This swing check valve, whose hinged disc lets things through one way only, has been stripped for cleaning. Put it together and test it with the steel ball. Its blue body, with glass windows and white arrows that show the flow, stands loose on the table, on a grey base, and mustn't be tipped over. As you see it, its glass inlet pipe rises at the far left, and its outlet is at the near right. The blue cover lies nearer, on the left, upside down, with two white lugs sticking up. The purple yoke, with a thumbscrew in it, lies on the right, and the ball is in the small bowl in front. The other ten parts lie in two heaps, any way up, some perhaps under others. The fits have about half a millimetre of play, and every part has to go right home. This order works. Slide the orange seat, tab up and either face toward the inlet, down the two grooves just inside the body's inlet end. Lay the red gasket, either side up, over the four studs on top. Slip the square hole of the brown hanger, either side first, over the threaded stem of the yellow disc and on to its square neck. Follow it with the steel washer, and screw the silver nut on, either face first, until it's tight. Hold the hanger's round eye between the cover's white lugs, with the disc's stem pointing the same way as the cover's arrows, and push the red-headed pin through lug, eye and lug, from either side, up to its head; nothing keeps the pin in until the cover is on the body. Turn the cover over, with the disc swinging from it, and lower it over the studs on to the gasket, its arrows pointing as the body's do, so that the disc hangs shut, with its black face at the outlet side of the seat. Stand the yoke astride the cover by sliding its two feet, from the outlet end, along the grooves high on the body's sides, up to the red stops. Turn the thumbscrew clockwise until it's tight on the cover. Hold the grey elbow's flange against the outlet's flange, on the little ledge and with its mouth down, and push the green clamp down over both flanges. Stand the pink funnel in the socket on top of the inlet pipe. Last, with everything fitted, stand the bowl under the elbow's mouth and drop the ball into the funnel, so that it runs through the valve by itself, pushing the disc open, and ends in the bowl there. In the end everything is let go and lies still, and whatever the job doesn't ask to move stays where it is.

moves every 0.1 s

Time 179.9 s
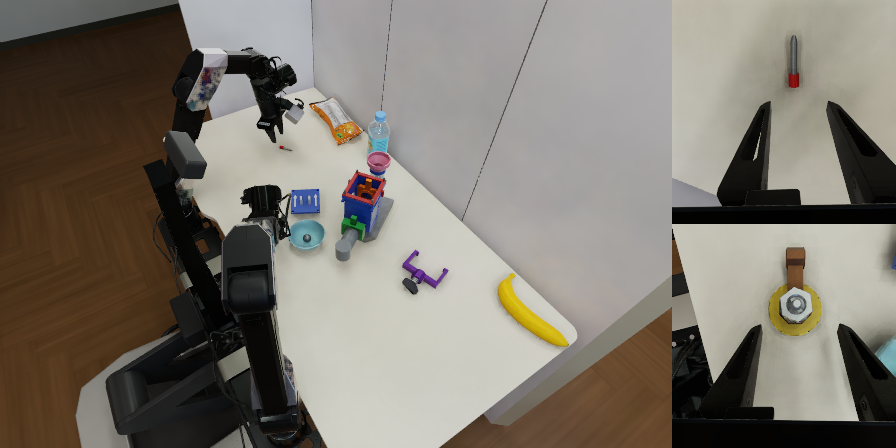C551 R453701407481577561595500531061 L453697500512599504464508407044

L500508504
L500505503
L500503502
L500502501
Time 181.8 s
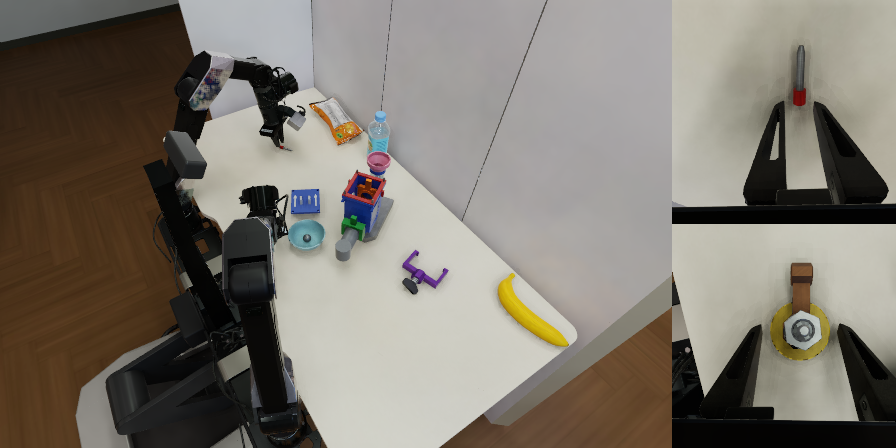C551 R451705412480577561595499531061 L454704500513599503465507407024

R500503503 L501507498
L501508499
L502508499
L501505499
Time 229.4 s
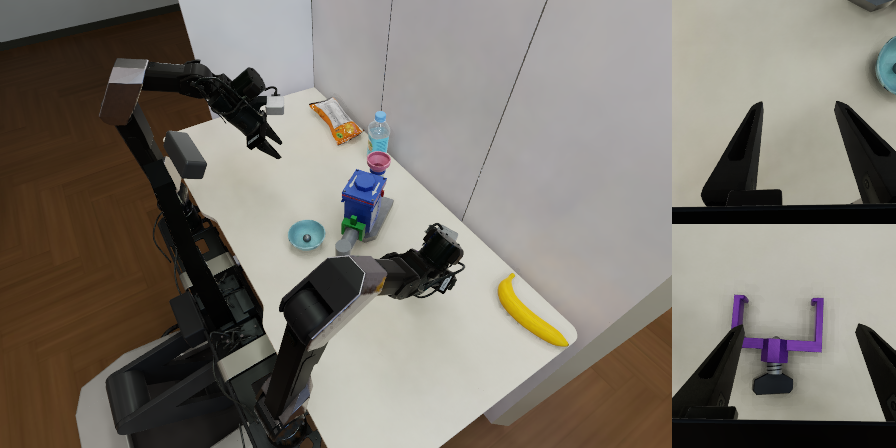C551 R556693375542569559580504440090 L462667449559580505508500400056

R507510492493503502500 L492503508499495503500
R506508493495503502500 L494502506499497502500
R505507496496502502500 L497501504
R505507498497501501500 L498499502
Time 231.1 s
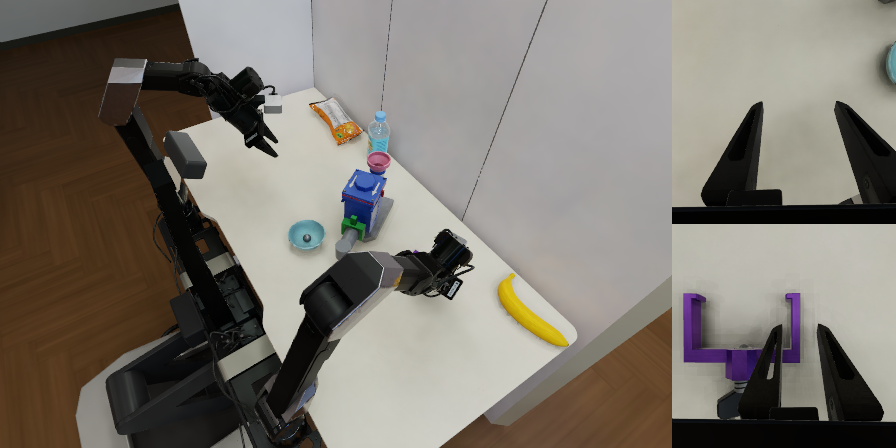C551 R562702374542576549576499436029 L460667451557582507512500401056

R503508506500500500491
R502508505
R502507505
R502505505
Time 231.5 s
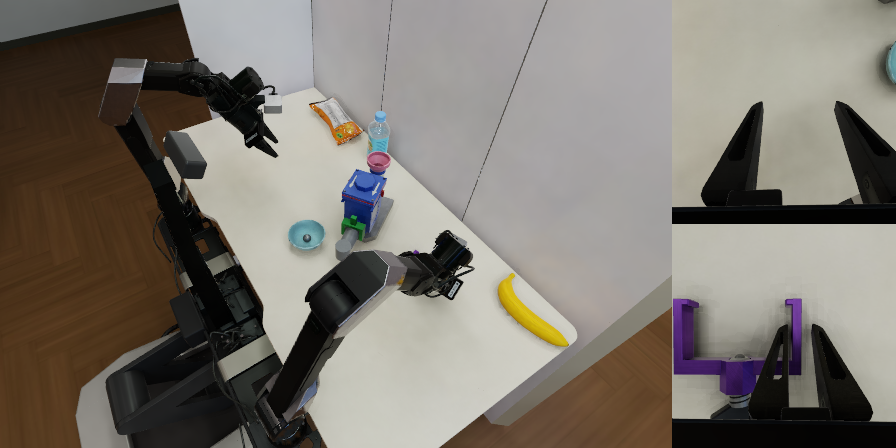C551 R563705375542576549576499436020 L460667451557582507512500401056

R502505505
R502505505
R501503504
R500501503
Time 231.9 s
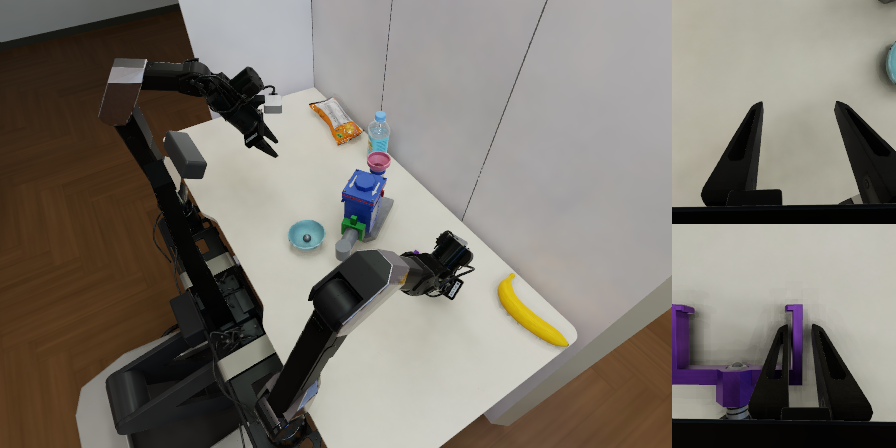C551 R564706376542576549576499436020 L460667451557582507512500401056

hold
hold
hold
hold
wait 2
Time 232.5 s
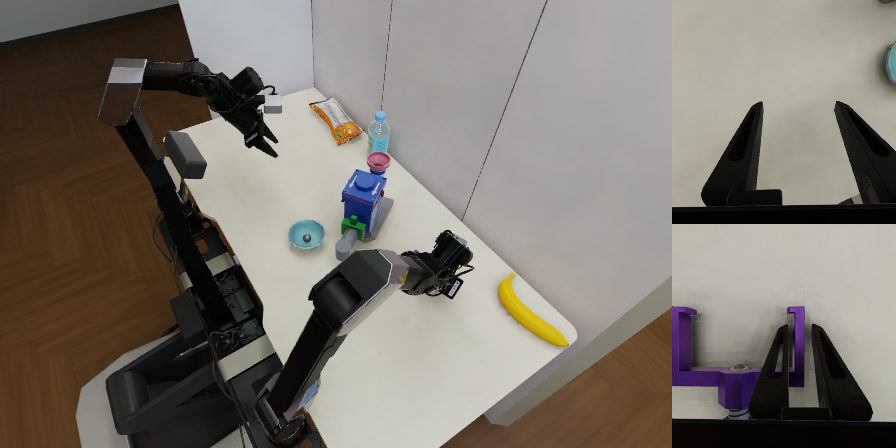C551 R564706377542576549577499436020 L460667451557582507512500401056

hold
R500500500500500500480
R500500500500500500480
R500500500500500500493
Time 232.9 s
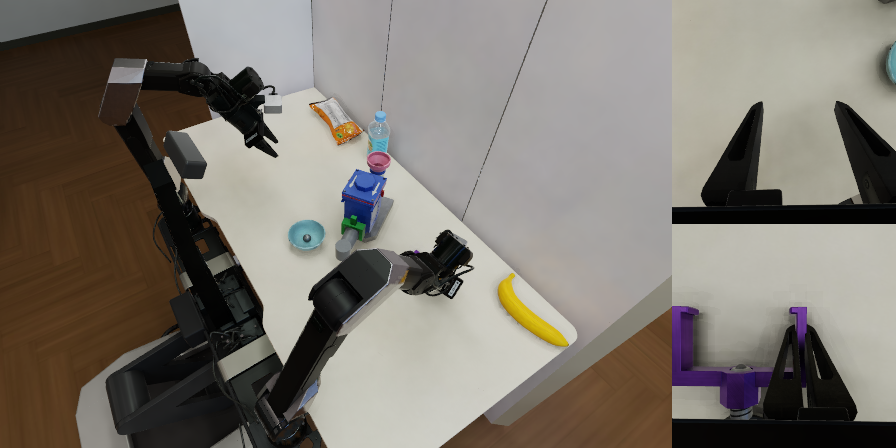C551 R564706377542576549577499436007 L460667451557582507512500401056

R500500500500500500493
R500501500500500500493
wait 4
R494491498498500503493 L502493494502504498500
R488482496497500506493 L503486488503509496500
R479480494496500510493 L508483482504513493500
R475478493496500512493 L512484479505515492500
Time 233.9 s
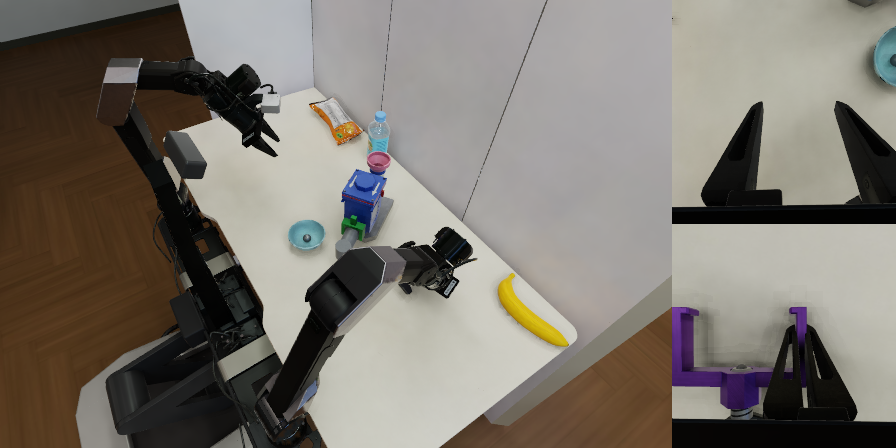C551 R557703374532584543576505435007 L461663447562578503499504400056

R470482490495500514493 L515488477506516493500
R468486489494501514493 L516492476506517494500
R467486487493501513493 L517495475505517494500
R467485487493500513493 L518497475505516494500
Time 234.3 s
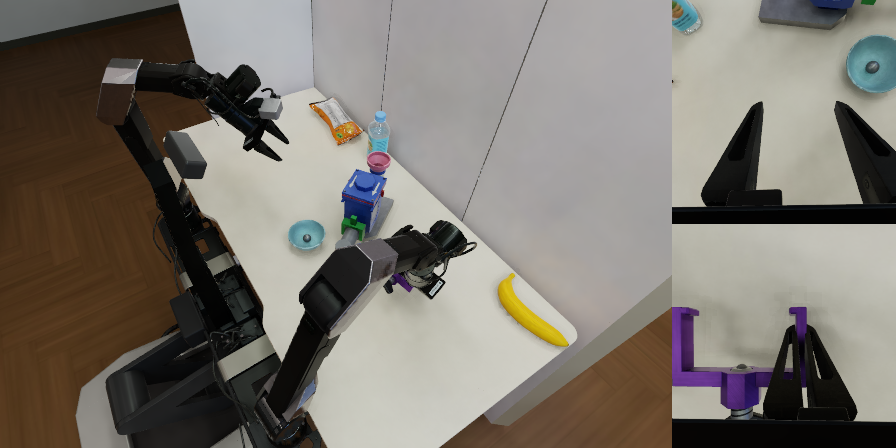C551 R544700368514593533573513432007 L467659438569572494477514404056

R479488492497500508493 L512499483503510497500
R480488492497501507493 L513500481504510497500
R473487487494501510493 L517501475506514496500
R474486488495500510493 L521502470506516495500
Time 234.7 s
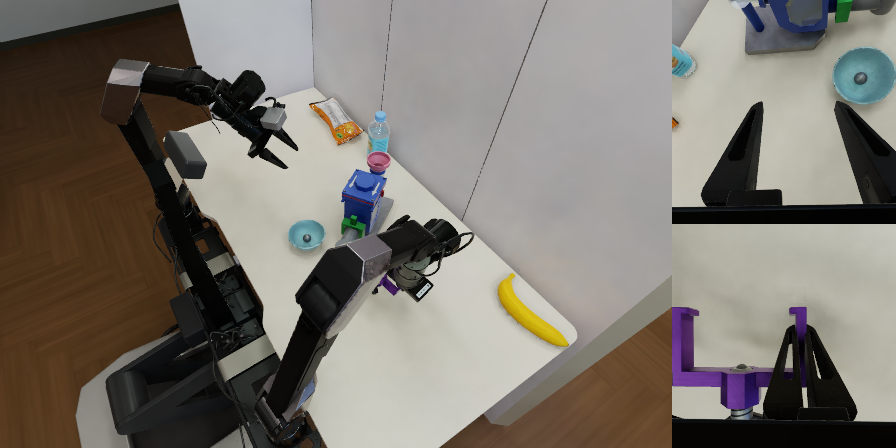C551 R536697364502597525570517430007 L472658431572569488464521409056

R480486492497501507493 L521504468506517495500
R489491496499501503493 L521505467506517494500
R496494499 L521507466506516494500
R499496500 L514506478504509497500
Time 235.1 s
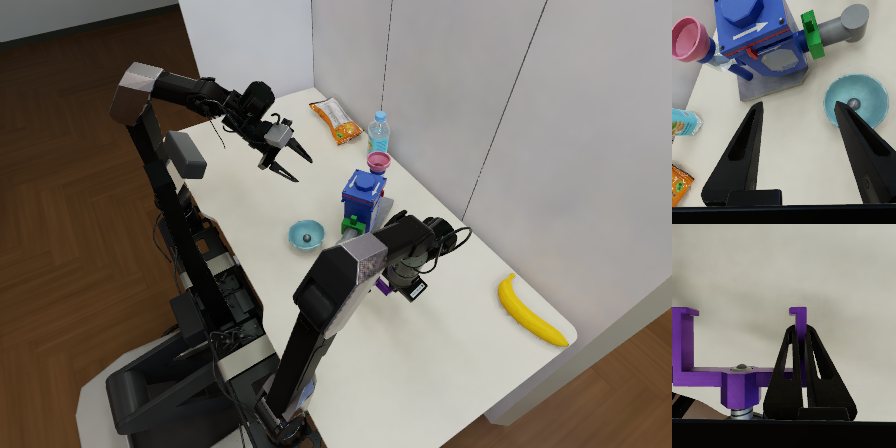C551 R531695362497597522568519429007 L481658418574563477447534423056

R499497500 L513510477504509498500
R499497500 L516511471506512496500
R499497500 L514510476504509497500
R499498500 L514513476504509498500
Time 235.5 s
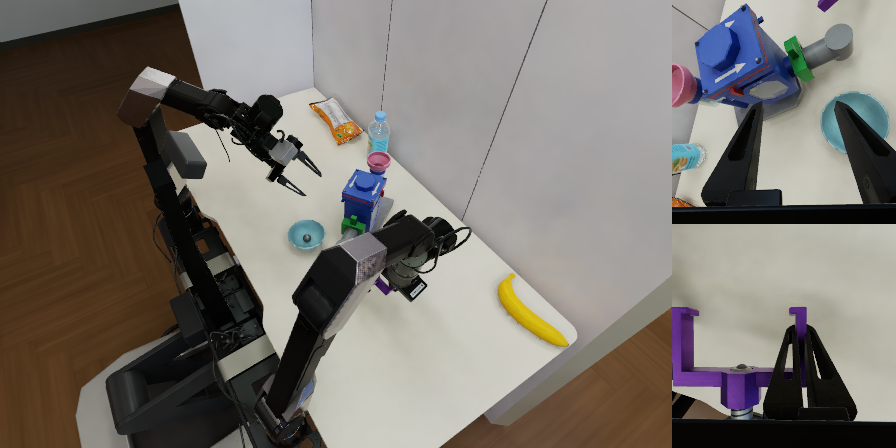C551 R531694362497597523568519429007 L486660409574560471439542433056

L517512471506511495500
L515513473505509496500
L514515472505509496500
L516515470506510494500
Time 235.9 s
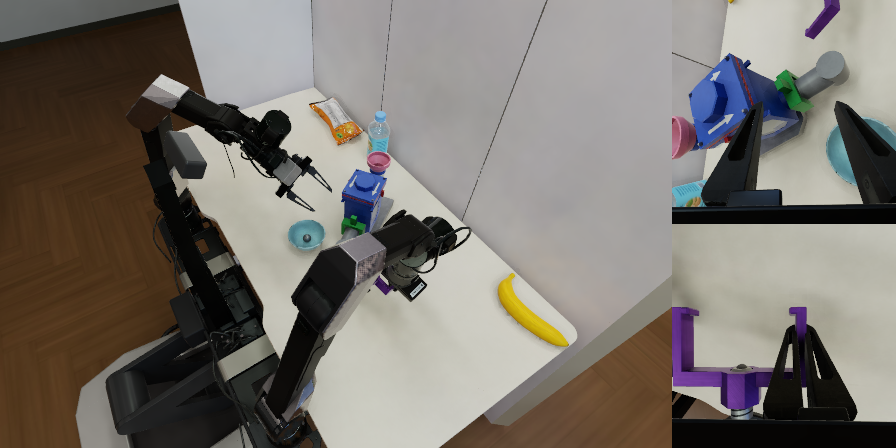C551 R531694362497597523568519429007 L492663399575556465435553445056

L515517470505509495500
L515519471505508496500
L516520469506508494500
L516520469505508494500
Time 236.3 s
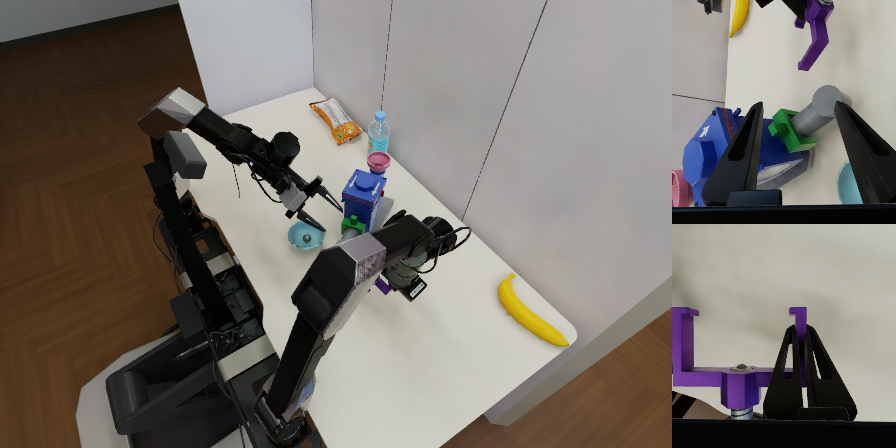C551 R531694362497597523568519429007 L498668388576551460435563457056

L516522469505508494500
L517523469505507493500
L517523469505506493500
L516523473505505493500
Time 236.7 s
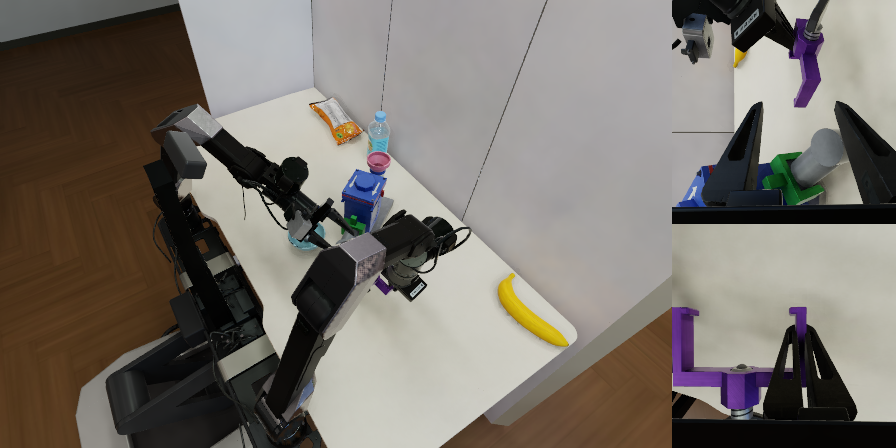C551 R531694362497597523568519429007 L504673378577546457439571466056

L514520477504503493500
L512516481502502494500
L509514484502502495500
L507512489502502497500
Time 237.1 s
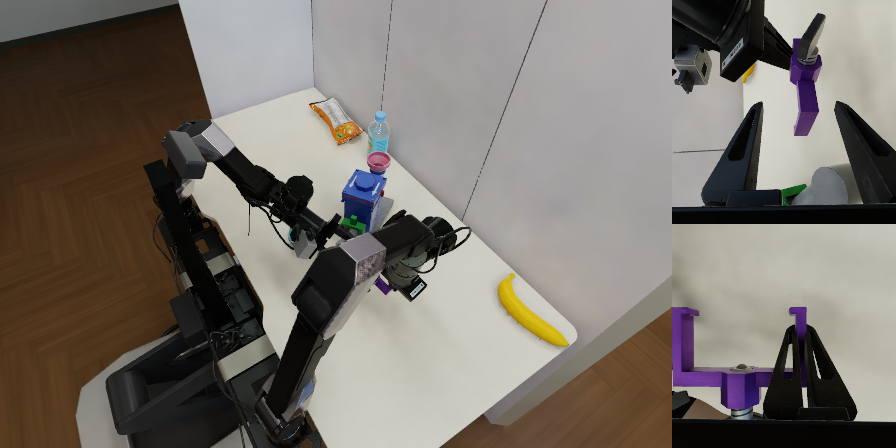C551 R531694362497597523568519429007 L509678371580540456445579472056

L506510491501501498500
L507508492
L506507492501501498500
L506507493
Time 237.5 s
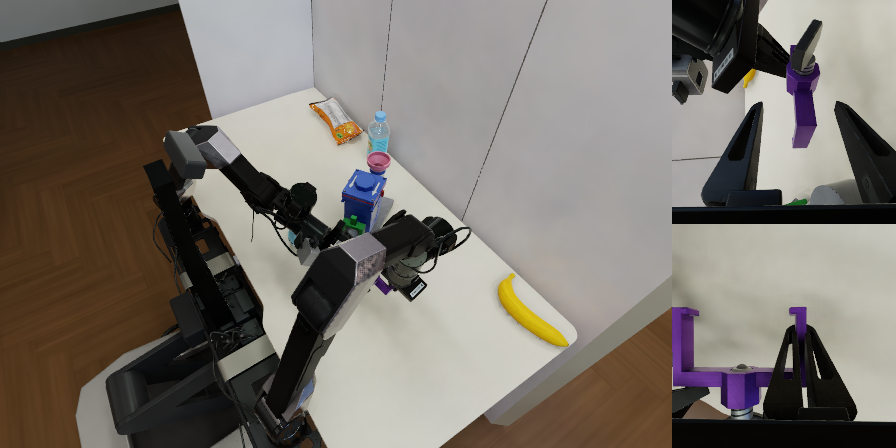C551 R531694362497597523568519429007 L511680369581538455447580473056

L505507494501500498500
L505506493
L504506493500500499500
L502505495
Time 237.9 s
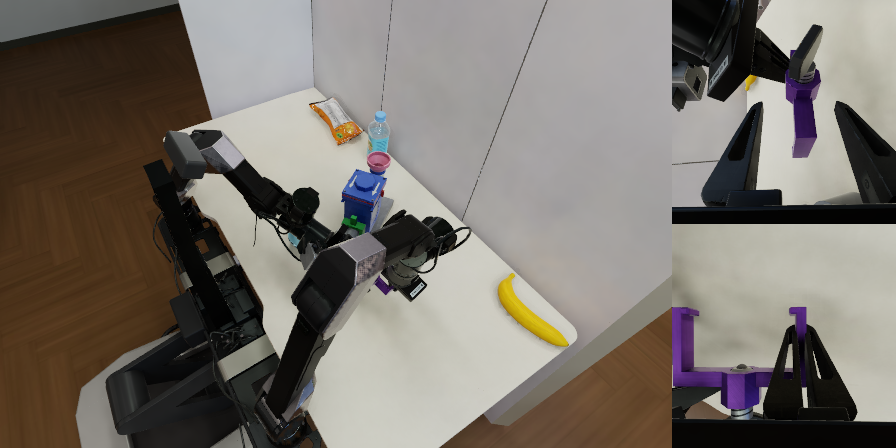C551 R531694362497597523568519429007 L513682367582536456449582473056

L500504497
L500502498
L500502498
L500502498
L500502498
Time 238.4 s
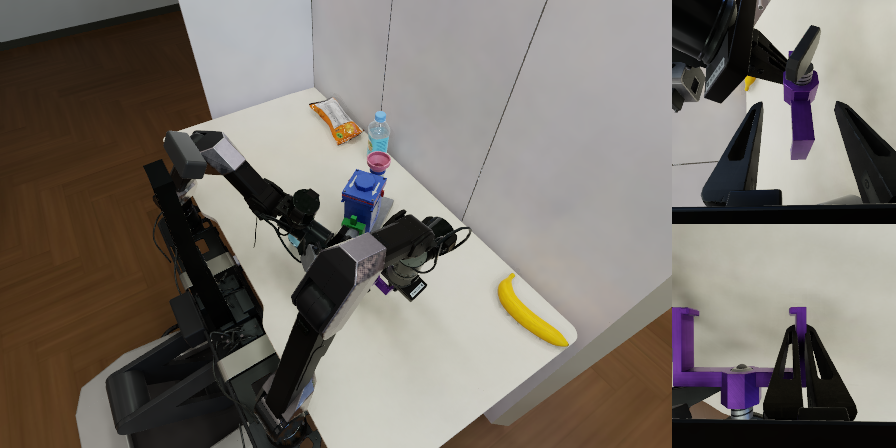C551 R531694362497597523568519429007 L513682367582536456449582473056

hold
hold
hold
hold
L505503497500500499484
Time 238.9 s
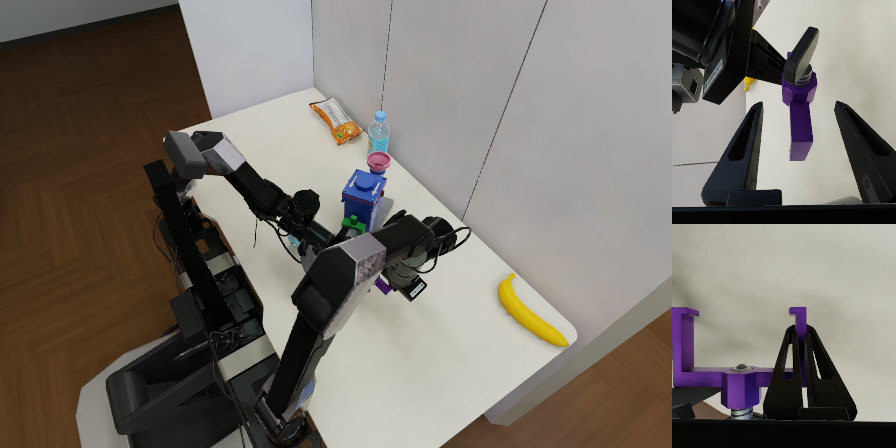C551 R531694362497597523568519429007 L514682366582536455450582473053

L509505494500500499484
L509508494500500500491
L507507495
L507506496
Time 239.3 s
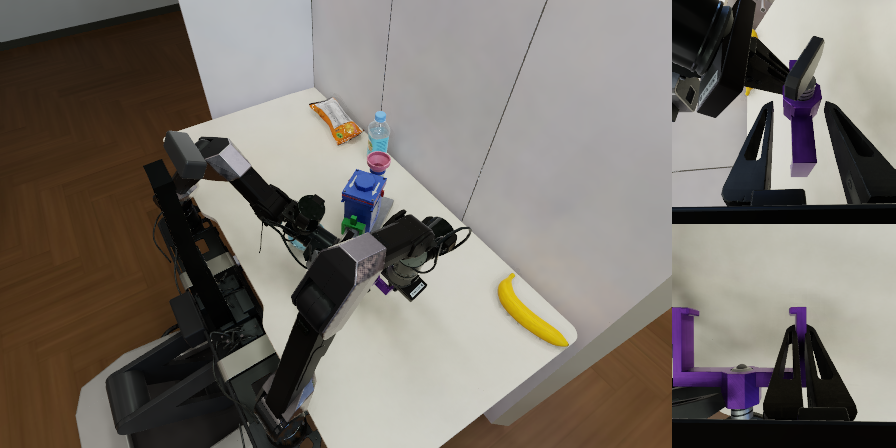C551 R531694362497597523568519429007 L517684364582535455451582472041

L506505496
L504504498
L504504498
L505504497
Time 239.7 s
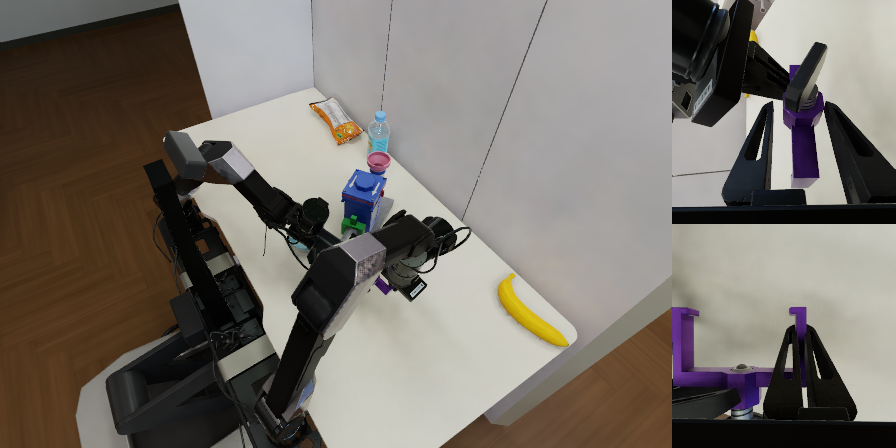C551 R531694362497597523568519429007 L519684363583535455451582472041

L505504497
L503505498
L501503500
hold
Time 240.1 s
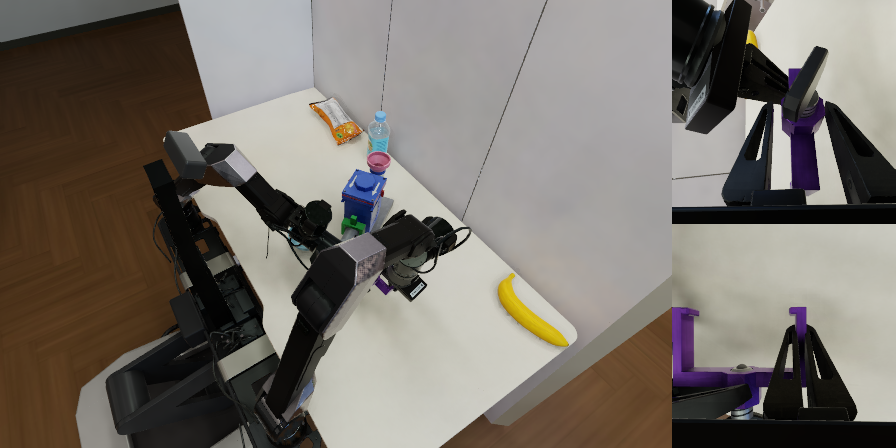C551 R531694362497597523568519429007 L520685362582535455450582473041

hold
hold
L500501500500500500460
L500501500500500500460
L500501501500500500473
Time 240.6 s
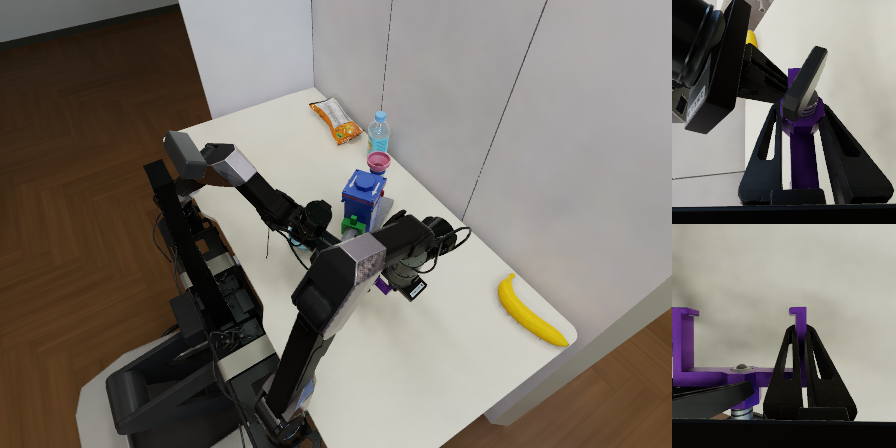C551 R531694362497597523568519429007 L520685362582535455450582473028

L500500500500500500472
L500499500500500500472
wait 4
R500500500500500500514
R500500500500500500511
R500500500500500500507
L501498500
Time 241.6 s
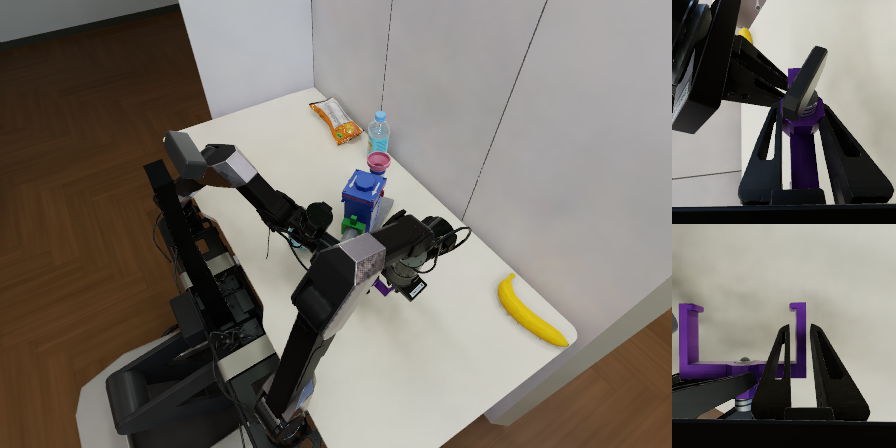C551 R530694362497597523568519430018 L520687363582537456449582473028

L501497500
L501497500
L501497500
L500497500
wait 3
R501491497
R502482494
R503478495 L487493496497502503490
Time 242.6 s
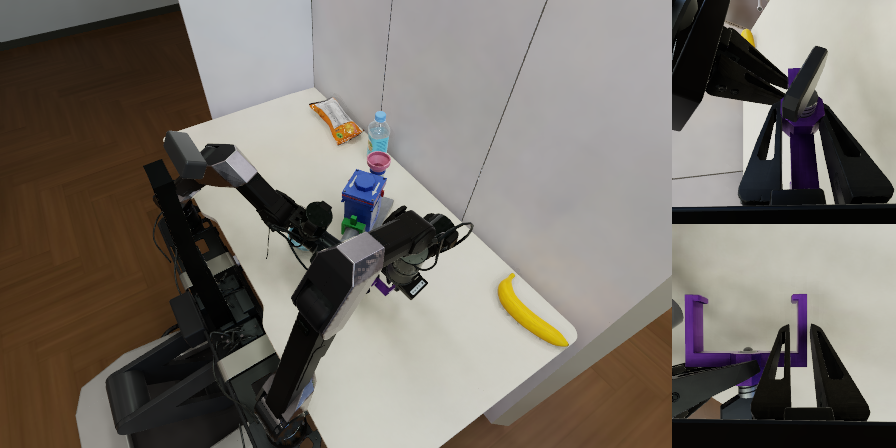C551 R530690361496597523569519430018 L519686363582536455449581473028

R503479495 L474487492494503506490
R502487498 L479488493496503504490
R502495500 L479482494495502503490
L475481497492501505490
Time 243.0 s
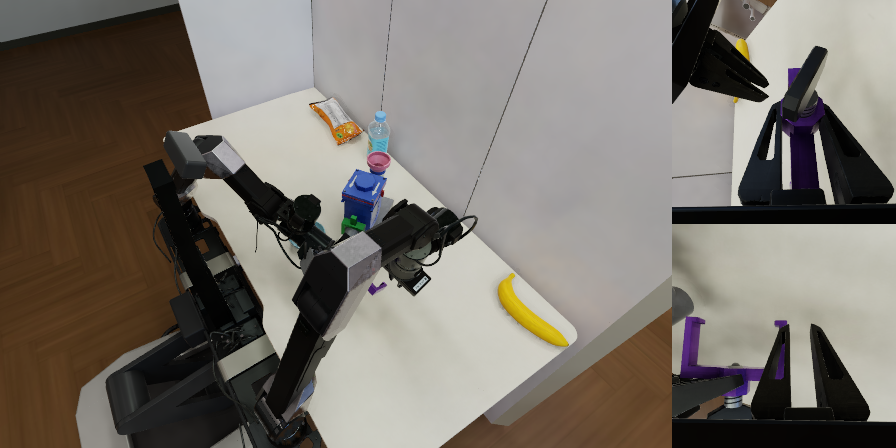C551 R531685360497597524569519430018 L511681361578537450443575467028

L471476497492502505490
L472470498491501504490
L474467502490499504490
L475467504491499504490
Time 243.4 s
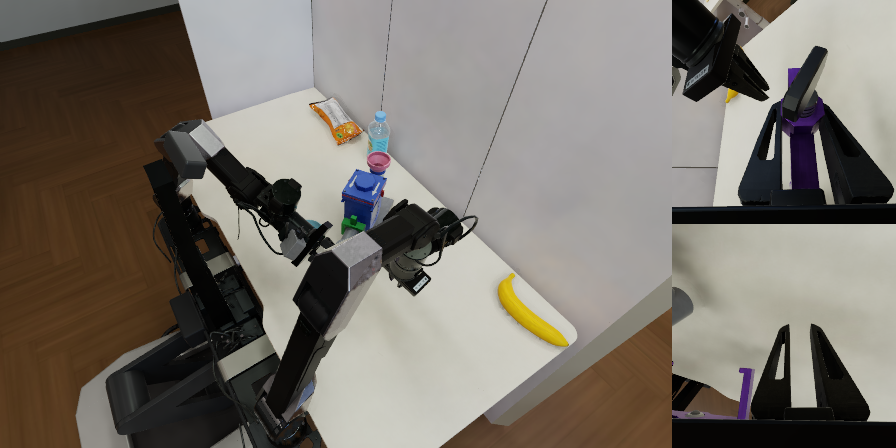C551 R531685360497597524569519430018 L501671361576536446438566457028

L478467506490498504490
L480466508489497503490
L481468510490497503490
L484469514489495503490
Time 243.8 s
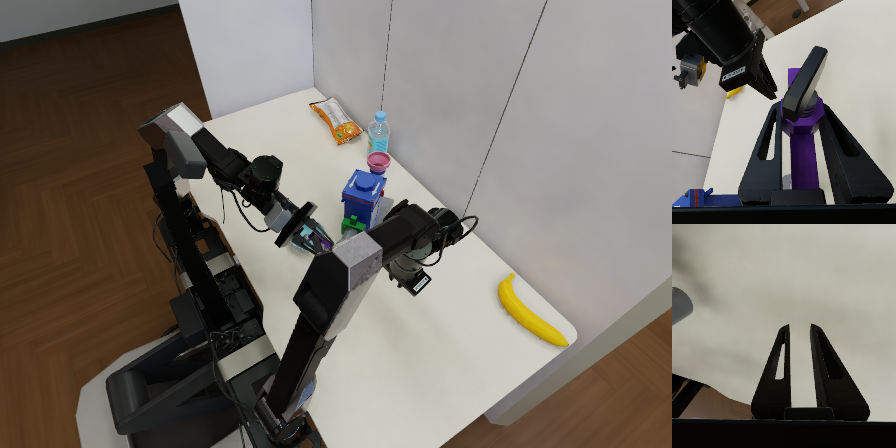C551 R531685360497597524569519430018 L494658364577532444437555445028

L488468519488493504490
L492475517491494503490
L497477519489493503490
L500477521486491505490
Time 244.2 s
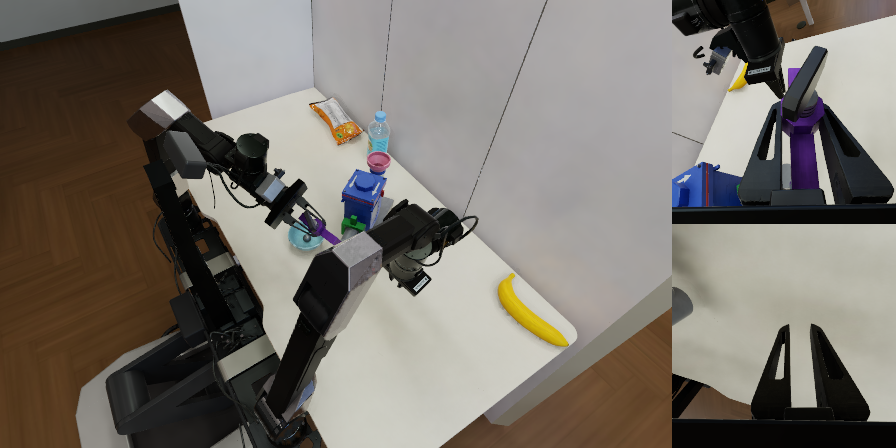C551 R531685360497597524569519430018 L491648370580527446440540431028

L505483525487489506490
L508488525487489506490
L516501526488489508490
L521511526489489510490
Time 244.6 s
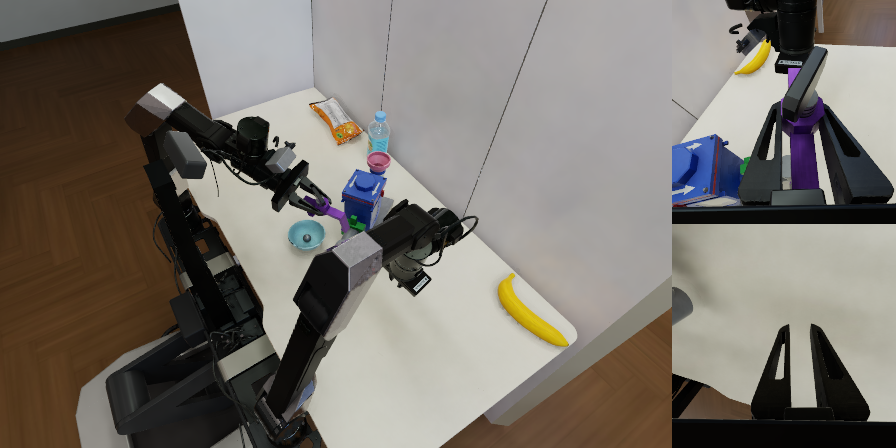C551 R531685360497597524569519430018 L495644380585525454449520416028

L525519526491491510490
L526525525493493509490
L525525524494493508490
L521522522496495507490
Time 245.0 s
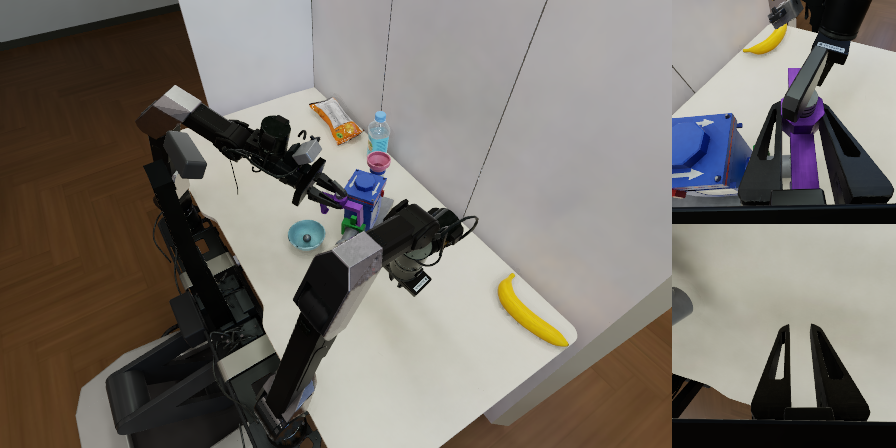C551 R531685360497597524569519430018 L503651389586530459456505410028

L517518520498497505490
L514514518499497504490
L512512515499497504490
L509510511499498503490
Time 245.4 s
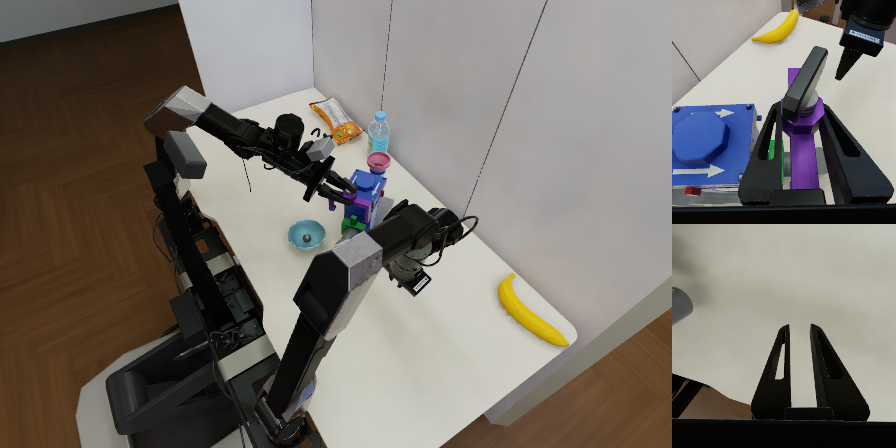C551 R531685360497597524569519430018 L508654395586532461458502409028

L507508509
L506506508
L505505508
L505505508
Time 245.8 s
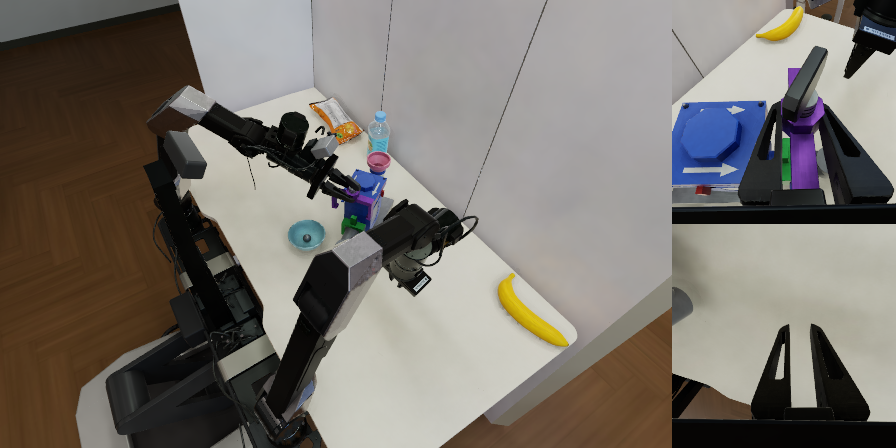C551 R531685360497597524569519430018 L509656398586533462459501409028

L506505508
L506505508500500502490
L504505506
L502504503
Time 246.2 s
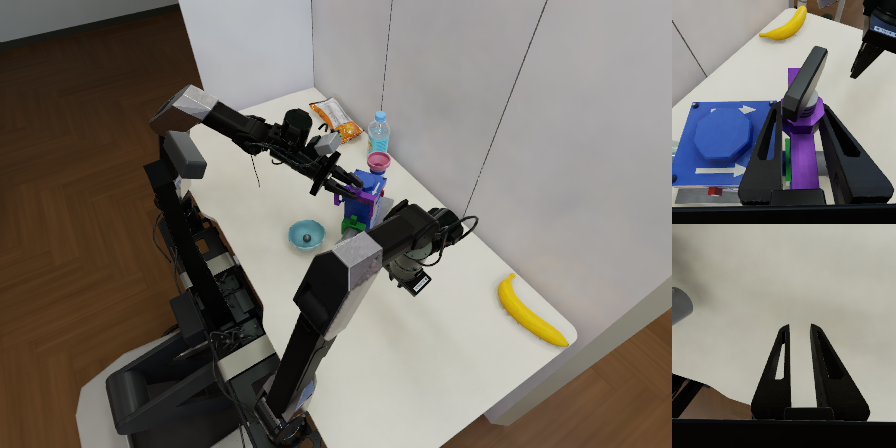C551 R531685360497597524569519430018 L511656400586533461459500409028

L501505501
L501504501
L501504501
L501504501
L501504500
L501502500
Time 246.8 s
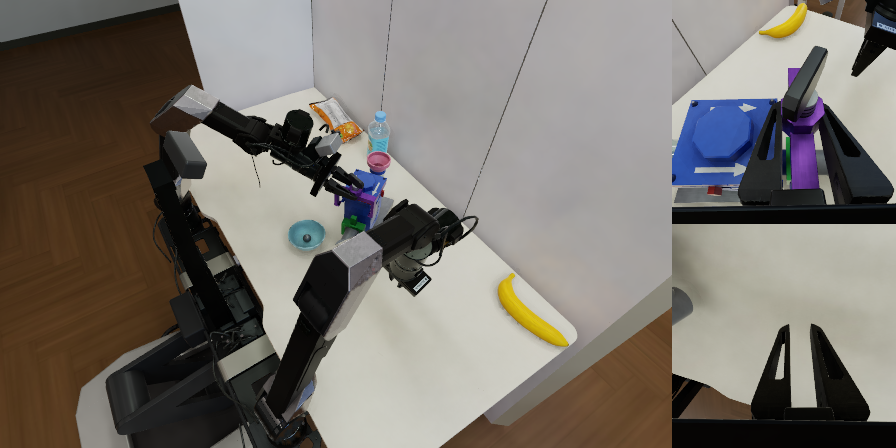C551 R531685360497597524569519430018 L511657400586534462459500409028

hold
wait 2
L501500504
L503499508
L503499507
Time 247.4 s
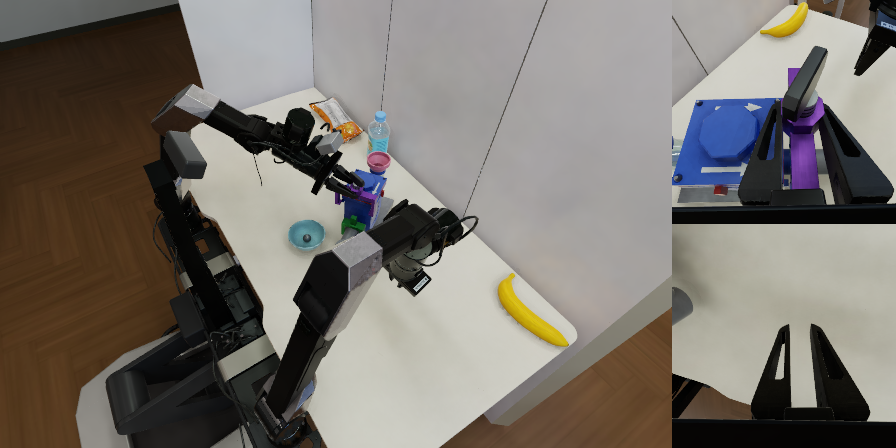C551 R531685360497597524569519430018 L512657402586534461459500409028

L502502505
L501504504
L501505504
L502502505
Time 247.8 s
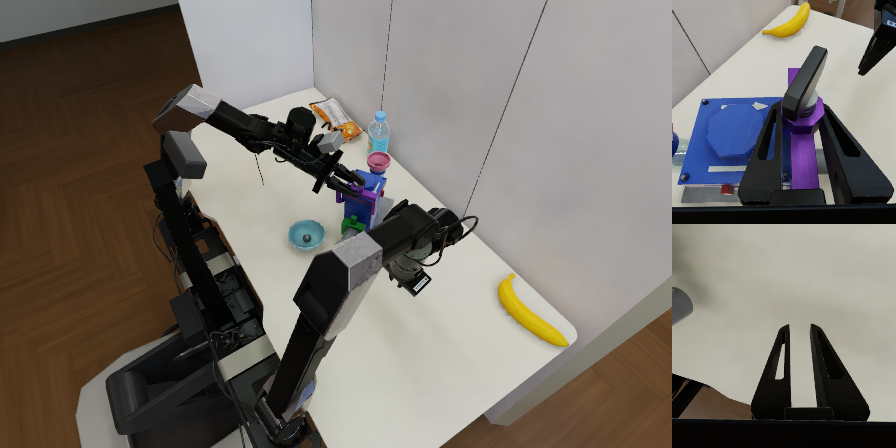C551 R531685360497597524569519430018 L512657403586534461459500409028

L503500506
L504499508
L503499506
L502499505
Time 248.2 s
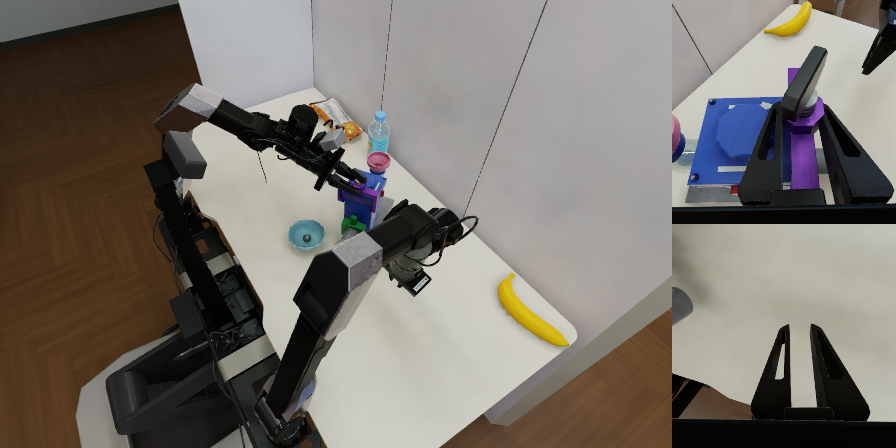C551 R531685360497597524569519430018 L513657405585534461458500409028

hold
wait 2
L502499505
L504500509
L506500512
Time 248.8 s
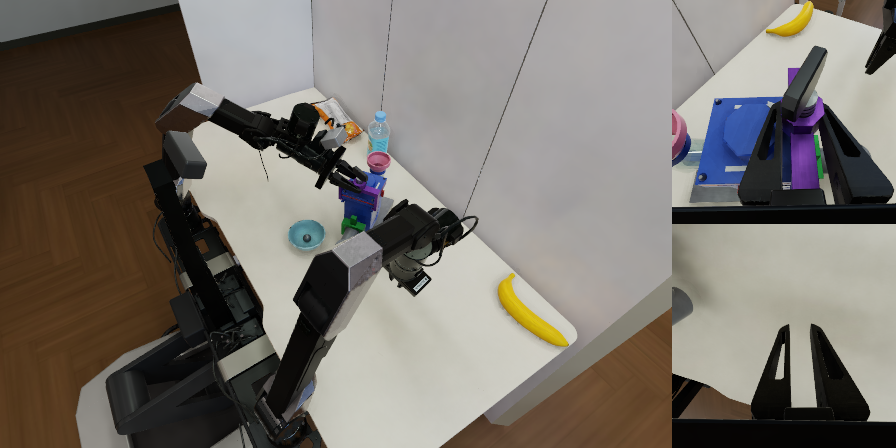C551 R531685360497597524569519430018 L514657407585534461459500409028

L506500512
L505500510
L505500510
L505500510
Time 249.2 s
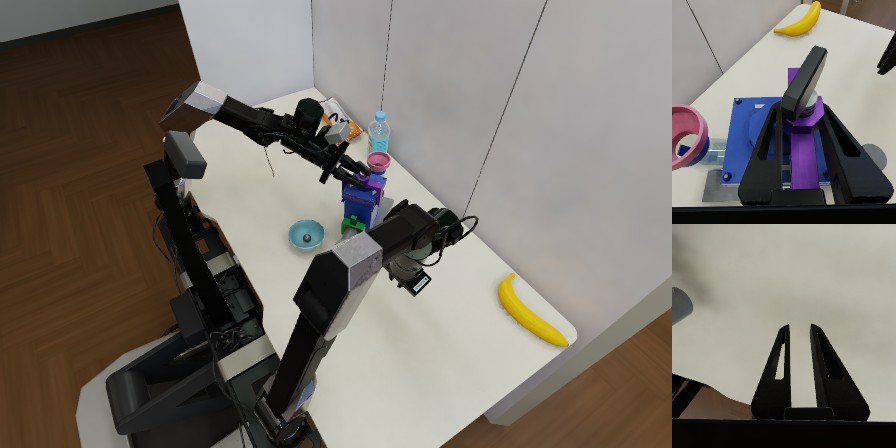C551 R531685360497597524569519430018 L516657410586534461459500409028

L504500509
L503500507
L503500507
L503500507
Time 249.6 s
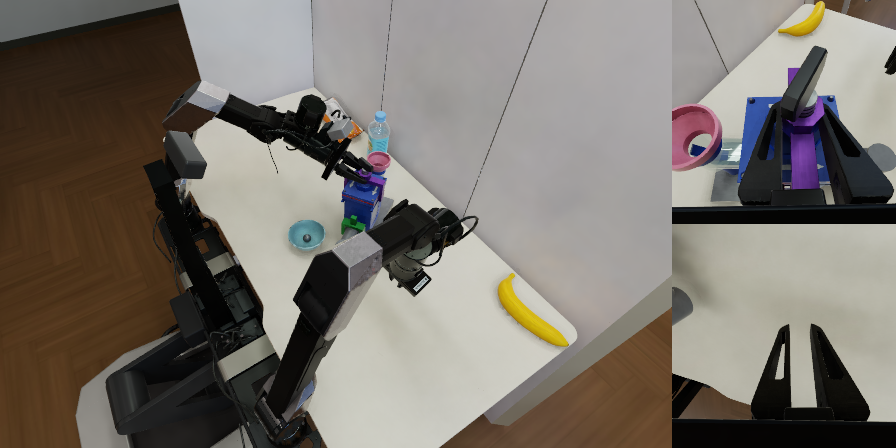C551 R531685360497597524569519430018 L517657414586534461459500409028

L504500507
L502500504
L501500502
L501500502
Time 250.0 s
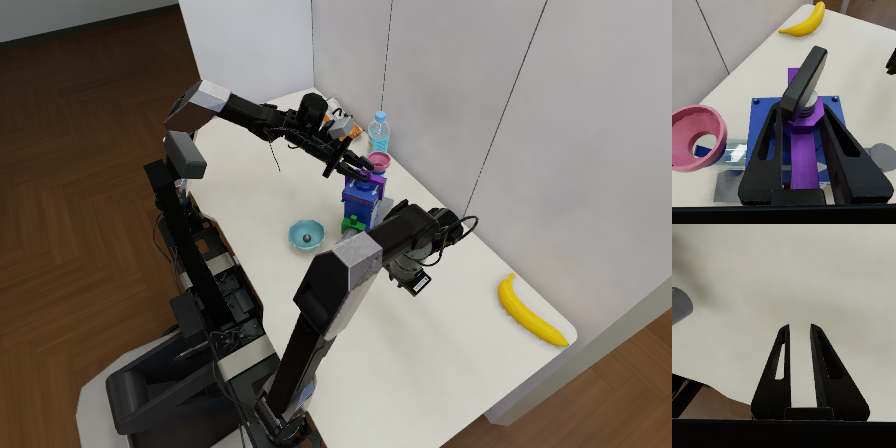C551 R531685360497597524569519430018 L517657415585534461458499409028

L501500502
L501500502
L501500502
L501500502
L501500502
L501500502
L501499502
L501499502
hold
L501499502
L500499501500499499522
L500499501500499499522
L499501499500500501517
L497505494500502503500
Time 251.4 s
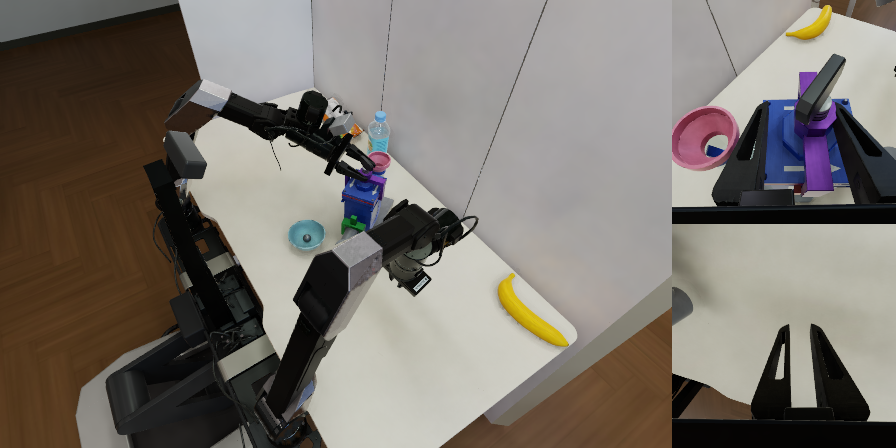C551 R531685360497597524569519430018 L518656417587533463460501408048

L498503494
L499503496
L499502497
L499501498
